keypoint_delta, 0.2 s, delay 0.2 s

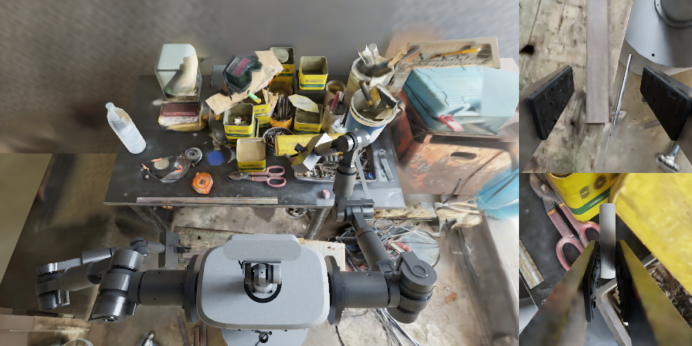R 126 1086 655, -45 83 32, 58 0 81, 11. L -381 1506 351, 48 88 5, 11 0 -99, 55. Camera 1235, -1 88 47, 100 1 0

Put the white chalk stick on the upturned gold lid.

R485496505501497505494497497 L500500500500500505501500496
